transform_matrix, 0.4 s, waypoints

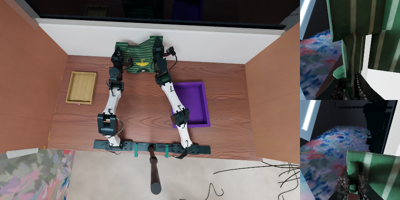R 639 0 443, 96 8 27, 27 0 -96, 11. L 596 242 392, 98 3 21, 21 1 -98, 12. Camera 73 19 1164, 26 1 -97, 4 -100 0
right matrix: 0.076 0.268 0.960 0.639 -0.997 -0.002 0.079 0.000 0.023 -0.963 0.267 0.443; gripper: 0.011
left matrix: 0.032 0.212 0.977 0.596 -0.999 0.005 0.032 0.242 0.002 -0.977 0.213 0.392; gripper: 0.012

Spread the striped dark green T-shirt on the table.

right matrix: 0.076 0.269 0.960 0.639 -0.997 -0.003 0.080 0.001 0.025 -0.963 0.268 0.443; gripper: 0.000
left matrix: 0.038 0.214 0.976 0.596 -0.999 -0.004 0.040 0.243 0.012 -0.977 0.214 0.393; gripper: 0.000
